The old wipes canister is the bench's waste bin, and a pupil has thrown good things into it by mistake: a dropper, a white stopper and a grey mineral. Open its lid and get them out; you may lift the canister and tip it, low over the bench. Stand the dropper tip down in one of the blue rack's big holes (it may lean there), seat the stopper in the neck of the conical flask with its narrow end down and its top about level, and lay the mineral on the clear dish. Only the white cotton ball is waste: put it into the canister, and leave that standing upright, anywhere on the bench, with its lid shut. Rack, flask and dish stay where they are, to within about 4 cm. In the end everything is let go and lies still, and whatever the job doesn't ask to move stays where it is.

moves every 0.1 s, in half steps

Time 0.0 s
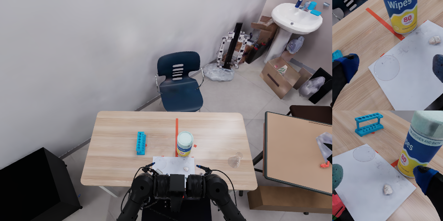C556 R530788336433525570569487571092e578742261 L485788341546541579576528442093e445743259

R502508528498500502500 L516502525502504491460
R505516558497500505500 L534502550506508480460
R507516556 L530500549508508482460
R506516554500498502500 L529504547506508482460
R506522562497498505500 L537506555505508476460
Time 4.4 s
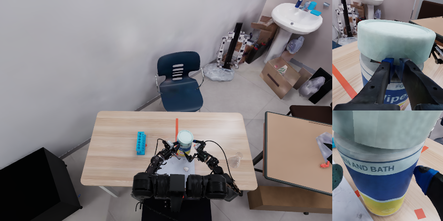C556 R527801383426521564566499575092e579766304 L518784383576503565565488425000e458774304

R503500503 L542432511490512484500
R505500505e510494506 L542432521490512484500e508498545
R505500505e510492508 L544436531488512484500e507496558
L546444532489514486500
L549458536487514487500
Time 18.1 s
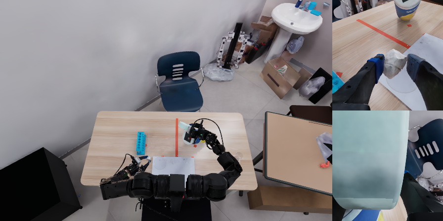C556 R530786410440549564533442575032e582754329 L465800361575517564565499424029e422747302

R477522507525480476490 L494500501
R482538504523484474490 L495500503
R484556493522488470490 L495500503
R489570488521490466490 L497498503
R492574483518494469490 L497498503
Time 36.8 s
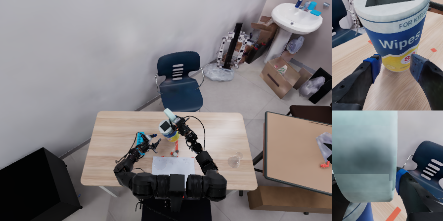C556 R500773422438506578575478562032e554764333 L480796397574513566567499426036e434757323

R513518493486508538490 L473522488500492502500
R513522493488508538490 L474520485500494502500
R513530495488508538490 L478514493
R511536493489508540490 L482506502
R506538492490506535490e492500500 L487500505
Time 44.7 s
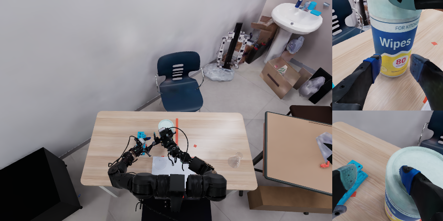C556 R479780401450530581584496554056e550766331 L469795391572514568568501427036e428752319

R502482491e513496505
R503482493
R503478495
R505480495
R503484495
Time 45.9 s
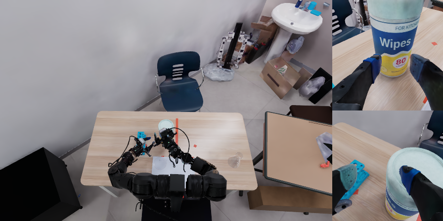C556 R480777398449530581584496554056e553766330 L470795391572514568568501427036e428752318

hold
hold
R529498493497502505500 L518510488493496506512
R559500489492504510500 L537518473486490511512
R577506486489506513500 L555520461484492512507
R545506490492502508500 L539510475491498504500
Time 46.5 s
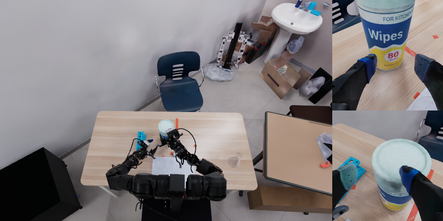C556 R490777397450531581585502552056e561767327 L476798387567524571573501431048e426751315

R542502488494502510500e527510465 L536510477491496504500
R558502485491504514500e537510455 L537518475488488511500
R579508486489508513500 L553520463484490512500
R577504486489506513500 L552520466484490510500
R574500483491506514500 L551520470483490508500
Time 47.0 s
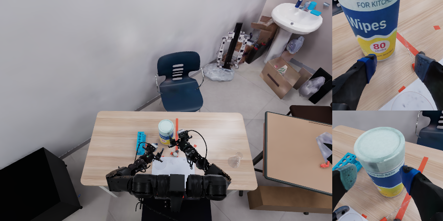C556 R505777393449531580586516549056e571767318 L484802382555539574580502440048e426752313

R576500485491506514500 L553522471483490508500
R545502490494504508500 L534512480489496505500
R545502492494504508500 L531512483489496505500
R558500485491504512500 L529518485486490509500
R581504488491508512500 L545520480483490508500
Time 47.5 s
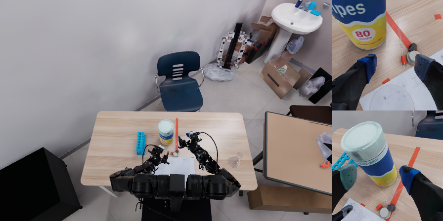C556 R520777391449532580586528544056e581763310 L492807377544552573585501448048e430756314

R547502491495504507500 L532510487491496504500
R545504490494504508500 L527510492491496504500e521522495
R558500485491504512500 L525516494486490509500e530528497
R579502488490506510500 L537518490483488506500
R548502493495504507500e516486472 L525510492490494502500
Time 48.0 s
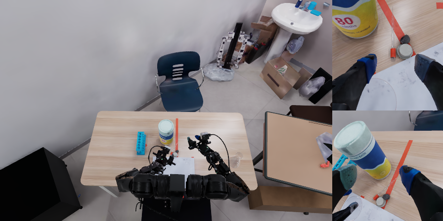C556 R533776388448533579584537539056e589757302 L498811375535563569589500454048e436762314

R547504491495504507500e512486473 L520510497491494504500
R560506486491504512500 L522518499485490507500
R577508486488508511500 L531516499485492506500e544528504
R554506492493506506500 L517510502491494506500e531522493
R522506497 L515518505485488506500
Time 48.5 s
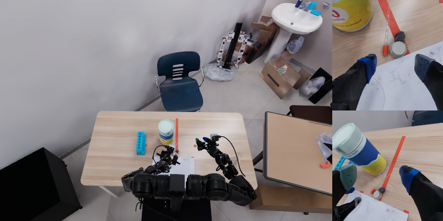C556 R545777385448534578582545535056e593752297 L503815374526573564592500462048e444767316

R506502499e488514491 L523530503475484508500
R504502499e485518489 L520516508485490506500
L514512515487492505500e542516503
L511522512481490508500e549518499
L517520511482488504500
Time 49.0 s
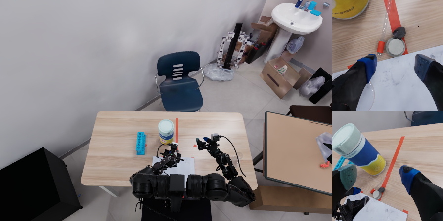C556 R545777386448534579582545535056e591754296 L507820376516584553596500472048e454771318

L509514504490494502500
Re488514492 L503508512495496503500
Re486516493 L503508514491494504500e533508499
L509508512490492502500e540510497
L510512508488492501500
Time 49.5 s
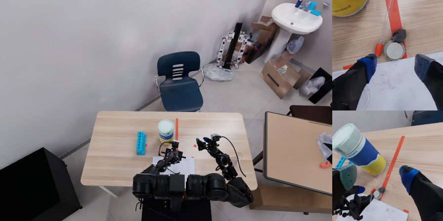C556 R545777385448534579582546534056e590755295 L508823378511588547598500478048e461772319

L506518501486494503500
L504508509493496504500
L504500509
Re491510496 L503500505e513504495
Re491508496 L503498503e511504493
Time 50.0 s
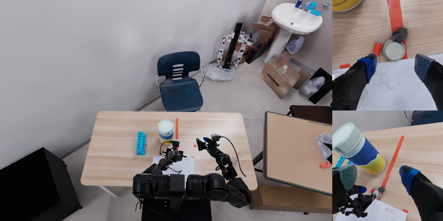C556 R546777385448534579582546534056e589756295 L508824379508590543598501481048e465772320

L503502497
L503504495
hold
hold
hold
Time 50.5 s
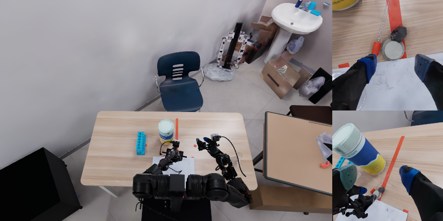C556 R546777385448534579582546534056e589756295 L508824379508590542598501480048e465772320

hold
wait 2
L511504514502514500500
L523510528504528499500
L523510538506532499500
L523508538506532499500
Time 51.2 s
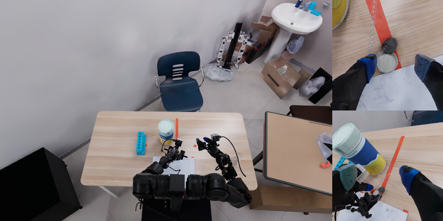C556 R546777385448534579582546534056e589756294 L513827383517589541592500462048e467771324

L523518536504530499500
L523524536504530499500
L512532524502516502500
L501536514
L488524503498496502500
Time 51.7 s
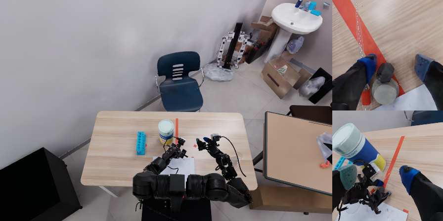C556 R546777385448534579582546534056e589757294 L517834388524589540585500448048e472768329

L477508499498490502500
L475498498500486500500
L472500492500484500500
L476500485498482500500e475506491
L481500480496480501500e477504491
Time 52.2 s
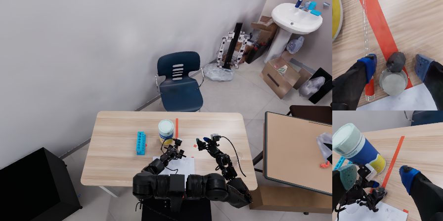C556 R546777385448534579582546534056e589757294 L512834387518589542592500460048e469769327

L487500480497486503500
L492500481496488501500
L490500484498488500500
L491500490500492500500
L491500490498492500500
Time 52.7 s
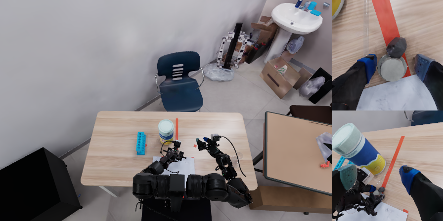C556 R546777385448534579582546534056e589757294 L510834383514590542594500467048e468770325

L490500490498490500500
L491500488498490500500
L491500488496490501500
L492500494498494500500
L494500499
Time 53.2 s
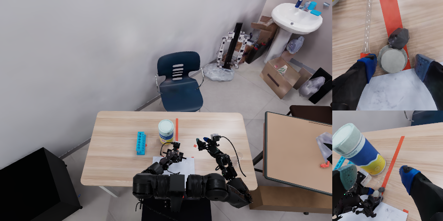C556 R546777385448534579582546534056e589757294 L509834380511591540596500473048e467771323

L494500501
L494500501
L494498501
L494500501
hold
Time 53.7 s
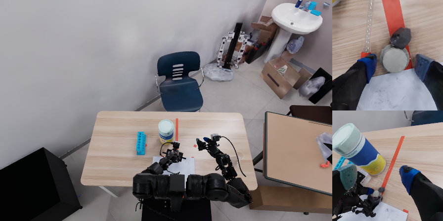C556 R546777385448534579582546534056e589757294 L509834380511591540597500474048e467771323

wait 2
L498500500500500500494
L500500500500500500494
L500500500500500500488
L502500500500500500488
L502500500500500500488
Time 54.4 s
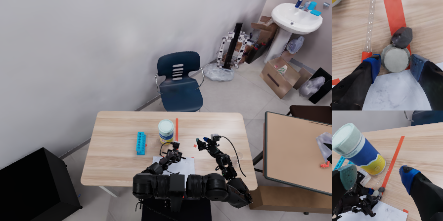C556 R546777385448534579582546534056e589757294 L508834380511591540597500474037e467771323

L502500500500500500488
L500500500500500500494
L500500500500500500494
L499492496500500500494
L499486494500500500504
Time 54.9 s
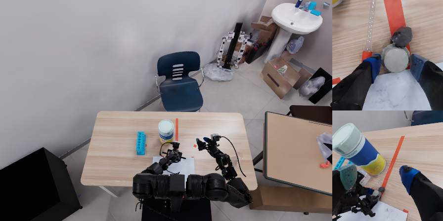C556 R546777385448534579582546534056e589757294 L508833380511591541597500475037e466771323

L497478486
L496474481
L497464478
L497454480
L502468489e493504485
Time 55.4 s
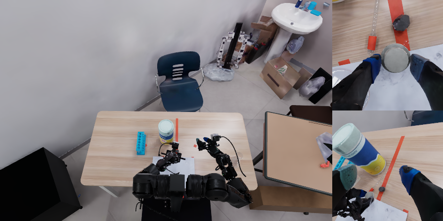C556 R546777385448534579582546534056e589757294 L507825376510591541597501475037e461771321

L503488497e503504487
L503500497
hold
hold
L504498499
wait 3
R492500494493502506500 L504486499512504489500
R485500487487502513500 L508470498522506479500
